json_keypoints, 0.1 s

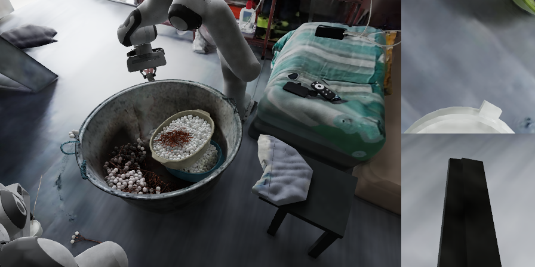R 449 -430 145, -39 36 -85, 68 74 1, 35. L 291 438 217, -6 -2 -100, 76 -65 -3, 63. Camera -321 485 1065, 29 -57 -77, -89 -46 0
{"right": {"points": [495.3, -473.3, 247.0, 430.3, -449.8, 145.2, 467.4, -409.6, 145.5]}, "left": {"points": [298.5, 441.0, 336.4, 322.8, 411.5, 215.4, 260.0, 465.0, 217.9]}}

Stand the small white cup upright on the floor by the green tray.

{"right": {"points": [497.8, -495.4, 208.0, 434.8, -470.1, 106.2, 467.0, -435.1, 106.1]}, "left": {"points": [304.3, 449.8, 285.0, 328.8, 428.3, 163.5, 267.9, 472.9, 166.8]}}
